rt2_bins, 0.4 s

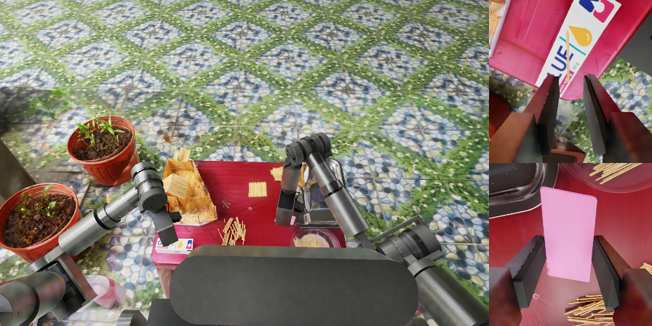R 516 -79 77, 0 0 -100, -98 20 0, 30. L 435 278 94, 0 1 -100, -87 -49 -1, 16. Camera -37 25 987, 65 2 -76, 3 -100 0

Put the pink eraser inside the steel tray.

0 131 125 131 128 127 129 168 128 128 128 128 128 128 206
